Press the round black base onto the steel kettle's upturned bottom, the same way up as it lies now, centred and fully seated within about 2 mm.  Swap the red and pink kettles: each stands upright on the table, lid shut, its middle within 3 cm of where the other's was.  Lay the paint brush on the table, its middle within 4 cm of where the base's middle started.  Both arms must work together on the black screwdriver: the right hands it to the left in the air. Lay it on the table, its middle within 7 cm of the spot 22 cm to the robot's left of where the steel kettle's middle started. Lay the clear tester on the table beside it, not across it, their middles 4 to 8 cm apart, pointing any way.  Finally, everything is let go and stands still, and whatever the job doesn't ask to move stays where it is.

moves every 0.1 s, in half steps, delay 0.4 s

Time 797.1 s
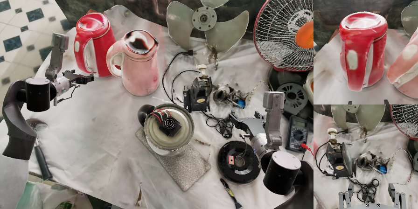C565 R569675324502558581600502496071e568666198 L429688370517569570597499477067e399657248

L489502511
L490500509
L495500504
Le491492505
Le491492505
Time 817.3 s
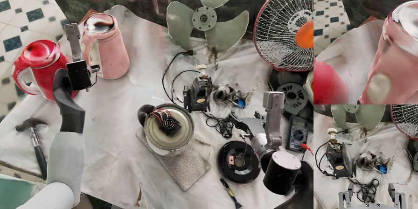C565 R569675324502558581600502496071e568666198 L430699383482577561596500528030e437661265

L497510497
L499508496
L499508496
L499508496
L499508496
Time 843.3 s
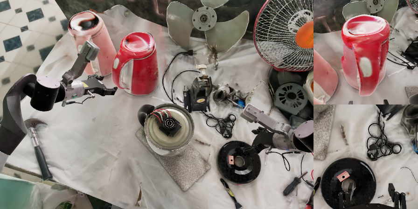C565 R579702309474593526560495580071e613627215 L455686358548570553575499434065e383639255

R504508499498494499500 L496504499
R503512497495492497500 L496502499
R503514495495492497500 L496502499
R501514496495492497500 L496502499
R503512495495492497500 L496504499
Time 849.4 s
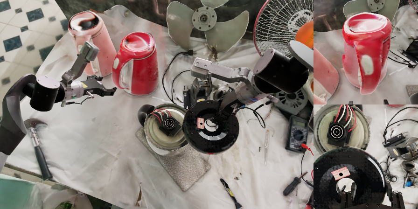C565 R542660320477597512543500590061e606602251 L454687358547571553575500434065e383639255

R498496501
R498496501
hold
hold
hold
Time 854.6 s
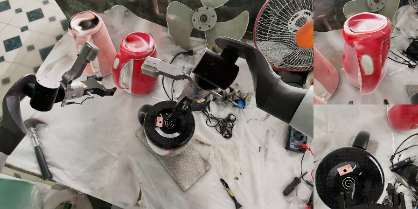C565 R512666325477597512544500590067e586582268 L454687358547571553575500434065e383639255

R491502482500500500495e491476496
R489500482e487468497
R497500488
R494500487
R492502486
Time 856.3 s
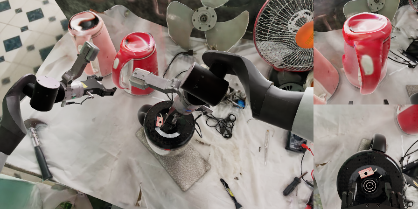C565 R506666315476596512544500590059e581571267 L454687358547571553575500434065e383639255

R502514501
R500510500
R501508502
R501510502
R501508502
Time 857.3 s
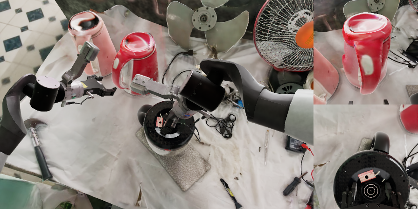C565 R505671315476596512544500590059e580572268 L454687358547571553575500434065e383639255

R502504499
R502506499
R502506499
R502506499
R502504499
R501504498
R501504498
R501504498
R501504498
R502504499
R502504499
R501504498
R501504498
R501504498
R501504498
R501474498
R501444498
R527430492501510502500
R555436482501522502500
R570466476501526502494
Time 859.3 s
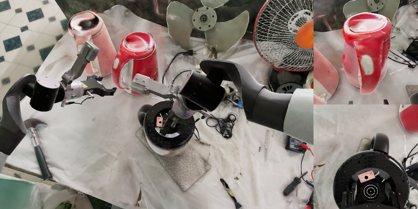C565 R506671315477597512544500590058e580570267 L454687358547571553575500434065e383639255

R568492477501524502494
R567504473499524502500
R539500485501516502500
R539500485501516502500e526494468
R554502479501520502500e538498456
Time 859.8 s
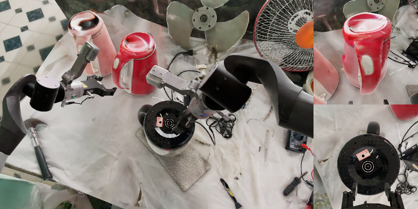C565 R517661310478597514556501583055e588565258 L454687358547571553575500434065e383639255

R570504474500524500500
R539500485499516502500
R537502485499516502493
R554508479501522502493
R564510476501526502495e552540442
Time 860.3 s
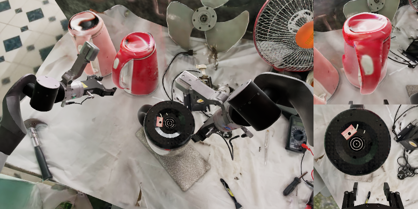C565 R531663305481597516570502571053e598565248 L454687358547571553575500434065e383639255

R561510474499528502500e552550442
R557514474499528502500
R550514478499524502500
R552518479499526502500e532546445
R559520479501530502500e533556439
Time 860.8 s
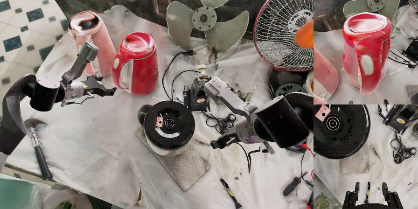C565 R545665299484597519583503556046e608570237 L454687358547571553575500434065e383639255

R546520479499524502500
R544522479499526502500
R552528477498530501500
R541522482498524501500e513544457
R541522484500524500500e510548456
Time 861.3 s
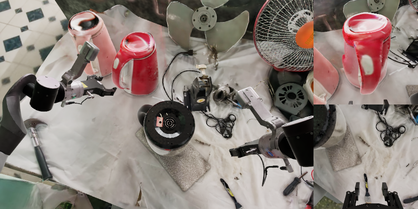C565 R560670293488597521594504535046e616581223 L454687358547571553575500434065e383639255

R548532478501530502500
R538526481499524502500
R543526482498524501500
R553530481498530499500
R545526481498526499500
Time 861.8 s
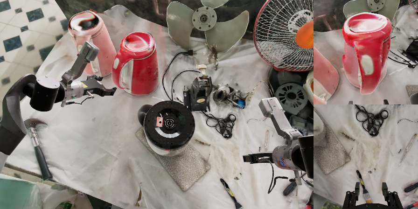C565 R572677288494597522599504512046e619589213 L454687358547571553575500434065e383639255

R543526482498526501500
R553530481500530500500
R545526483500524500500
R547526481498526501500
R557530480498532499500
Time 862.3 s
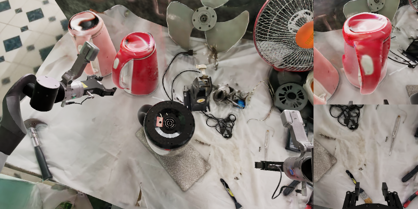C565 R583684283499598521599503490046e620594204 L454687358547571553575500434065e383639255

R545526483498524499500
R545526481498524501500
R554532479500530500500
R545526481500526500500
R545526481498526499500
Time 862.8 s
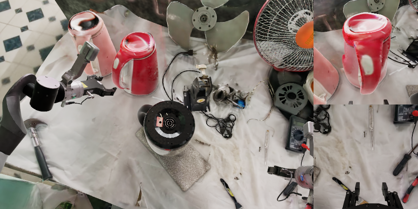C565 R595692278504598519594502466046e619597197 L454687358547571553575500434065e383639255

R555530480498530499500
R547526481498524499500
R537530483500522500500
R534536486500524500500
R531536485498522501500e503492520
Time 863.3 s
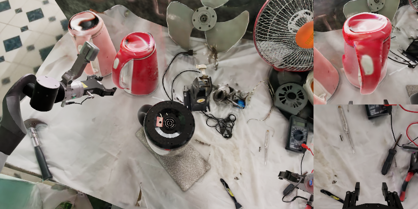C565 R606699274509598516584501445046e619599194 L454687358547571553575500434065e383639255

R521522494498514501500
R512520499499510498500
R507522502499508498500
R502522499500506500500
R504516501500506500500
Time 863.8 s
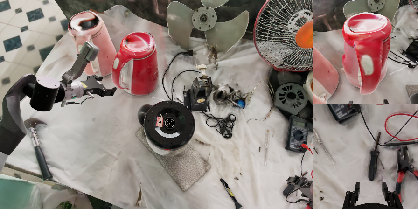C565 R615707269512598513571500430046e619598196 L454687358547571553575500434065e383639255

R502514499
R503514503500504500500e500508506
R502514501500506500500e501510504
R503516497500506500500
R503510495
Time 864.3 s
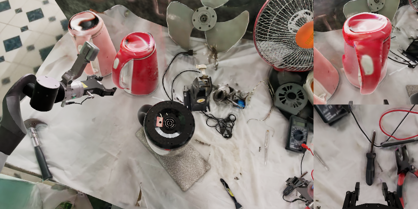C565 R616712269513598511567500425046e620598200 L454687358547571553575500434065e383639255

hold
R502498506
R502498506
R501498504
R501498504
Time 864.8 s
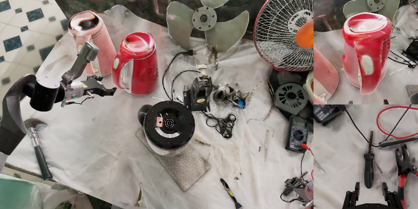C565 R617715268514599510564499423046e620599202 L454687358547571553575500434065e383639255

R501498504
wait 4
R500516500
R498528501
R499532496
R498522494
R500518494
R499518496
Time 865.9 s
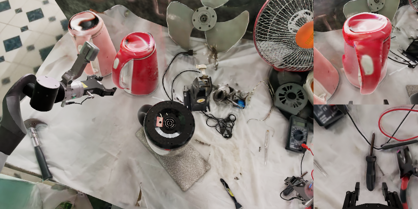C565 R617717270514598512564501423046e620599203 L454687358547571553575500434065e383639255

R499518496
R499518496
R501516496
R500514494
R499512496e499510498
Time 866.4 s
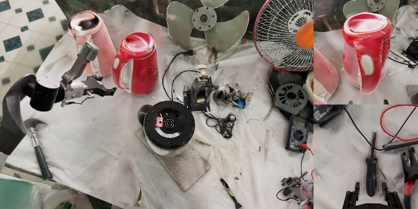C565 R617722270514598512564500423046e620600208 L454687358547571553575500434065e383639255

R499508496498498501460e499510496
R500504494498498501460
R502502493499500498468
R503500495499500498477
R501500496498500501477
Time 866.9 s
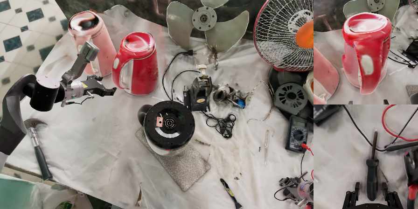C565 R616725270513598512564500423040e620601209 L454687358547571553575500434065e383639255

R501500496500500500477
R501500496
R501500496
R501502496
hold
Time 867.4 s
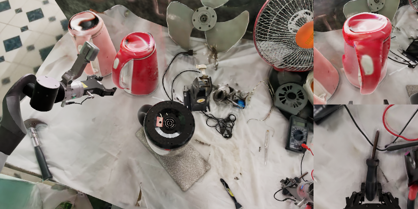C565 R616725270513598511564500423024e620602209 L454687358547571553575500434065e383639255

R501500496
hold
R501500496
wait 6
R500472500
R498442501
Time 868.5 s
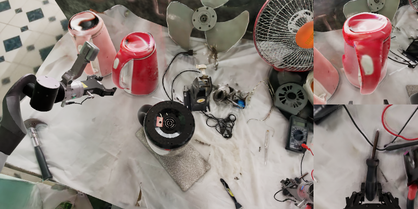C565 R616725269514598512564500423024e620602208 L454687358547571553575500434065e383639255

R483428515508496506490
R469430523514490513490
R470440519514490513490
R464446520516490514490
R453448524519488517490
R458458520516490514490
R460458520516488514490
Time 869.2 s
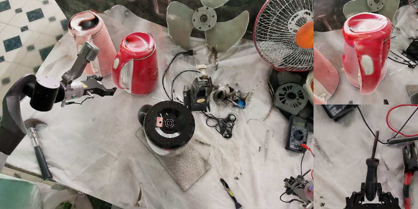C565 R612712270508598516568506427024e619598198 L454687358547571553575500434065e383639255

R452452522519486517490
R460456520516490514490
R459456518516488514490
R452450522519486517490
R459458518517490516490
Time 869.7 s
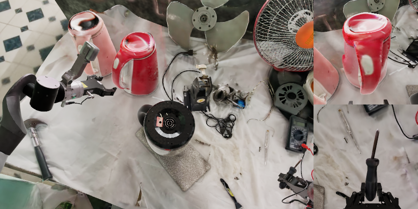C565 R601700274492595530573526437024e617597188 L454687358547571553575500434065e383639255

R459458518516488514490 L496486487496502493500
R452452520517486516490e495490489 L495472474492504486500
R458456520516488514490e496490493 L487474477492504488500
R452456515517486518490 L488462464489508482493
R439446519521484523490 L485446446484510473493
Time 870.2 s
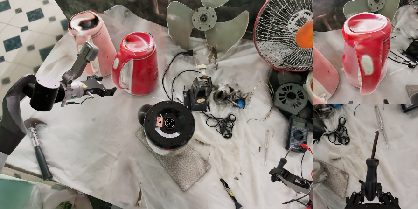C565 R590690278475587542574545450024e615596181 L454686358548571552575498434065e382639254

R432440525523482523490 L478436444483510469491
R430442526525482522490 L477442442481510470494
R432452523522482521490 L484450450483510476492
R434462523520484519490 L490458457485508477495
R447470519514488515490 L495466466489506482500
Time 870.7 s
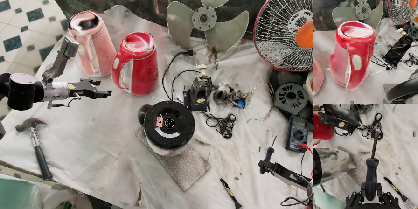C565 R576677284454573551570565470024e614595179 L453675347566564540567475430059e376632250

R447474517514486515490 L503472468489506482500
R437470520517484518490 L515468465485508477500
R445476518515488517490 L516474468488508480500
R445480518514488515490 L523474473489506482494
R439480519515486517490 L537472469488508479494
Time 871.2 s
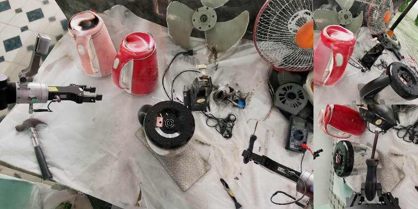C565 R560666289436554555561579492024e615596183 L452662335582551526552452430051e371624244

R440482517514486515490 L539474470488508479500
R440486517514486515490 L549478476488508479500
R435484518515486517490 L559476475487508477500
R438486517513486515490 L560478477489508476500
R442486516513488515490 L561482481490508480500
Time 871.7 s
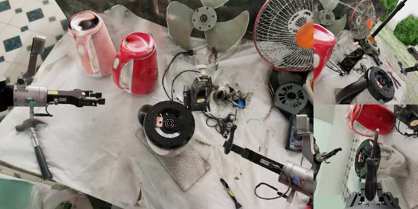C565 R545659294423536553548587511024e618598193 L459655327592537515537435433046e371625243

R445486518514488515490 L567482481488508479500
R442486516514486515490e495532557 L572482482490506478500
R460492511509490510490e496528537 L550488486494504485500
R460490511507492510490 L550488486492506486500
R452488513511490511490 L558488486491506484500e526524518
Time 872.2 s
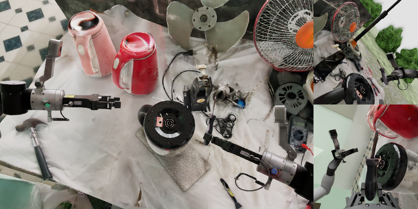C565 R530655299414517548534590528024e620600209 L473650322598519505518423439046e376634246

R450484514512490513490 L560488485491506484500e526522518
R460488513510492512490 L547492489492506488500
R476492509506494507490 L529494494495502491500
R481494507505496505490 L524494495496502493500
R481492507505496505490 L523494494496502493500
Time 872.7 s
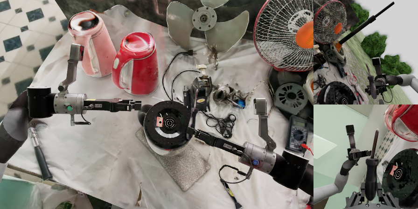C565 R518652302409504541522589540024e618606220 L488646318600504500503416445046e384643249

R479494506505496505490 L523496494496502493500
R483494507505496505490 L519498495498502494500
R487494504504496505490 L516496498498502494500e503498510
R487494506 L514496498e501496510
R487494506503498503490 L512500497498502499500
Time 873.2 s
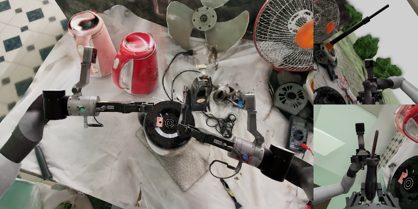C565 R512650304407497537515588545024e616609228 L496645316600496497495414449046e388647251

R489494505503498503490 L513498496497502497500
R491496505 L512498497
R495496504 L506500500
R499496502
hold
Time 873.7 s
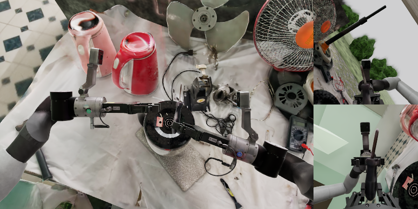C565 R509649305406493535511587548024e615611231 L499644315600492496491414451046e390648252

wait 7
L517502495
L531502493
L533498493
L522496496
L517496495
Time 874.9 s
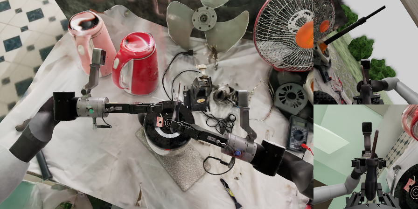C565 R508648306406492534510587549024e614611232 L501644315600492495491413451046e391649253

L517498495
L517498495
L516498498
L514496498
L513496496
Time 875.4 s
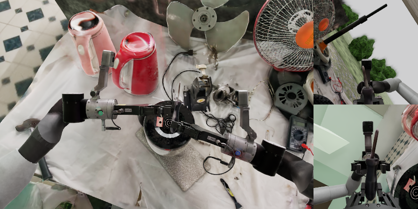C565 R508648306406492534510587549024e614611232 L507645314600492495491413451046e394652253

L512496497
L508498498499500498460
L502498499499500498460
L500498500500500500466
L500498500502500499476
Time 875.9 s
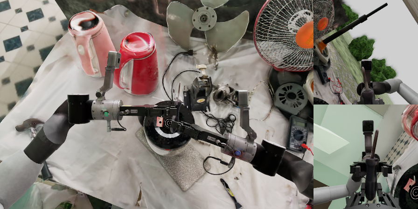C565 R508648306406492534510587549024e614611232 L511645313600492495491413451046e396653254

L500498500502500499476
L500498500500500500476
hold
hold
hold
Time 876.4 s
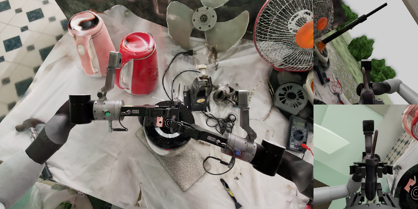C565 R508648305406492534510587549024e614611232 L512644313600492495490413451024e397653254

hold
R500502500501500502520
R500502500501500502520
R500500500500500500516
hold
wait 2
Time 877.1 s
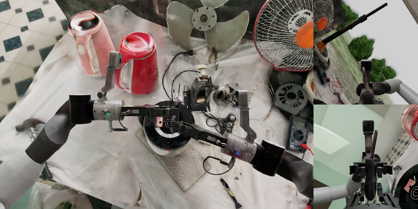C565 R508648306406491534510587549032e614612232 L512644313600492495490413451024e397653254

hold
R528500494 L472500506
R557502490499500498500 L444502509
R551504496 L454508513
R552508502495504489500 L456514512500496515490
R563512501491506482500 L445516511500494523490
R570510505490508480500 L437514513502494522490
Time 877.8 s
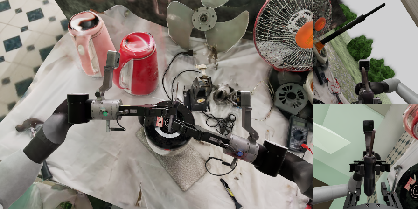C565 R511648305406491534509587549042e615611230 L508643313599490494489413451024e395652254

R568510506490508478494 L441518510501496525490
R571510509488510472494 L441520510500494531490
R555506510490510480495 L455514509501496525490e457444502
R553504510493508481495 L455514509501496525490e459438503
R563514509487508475500 L447520511500494531490
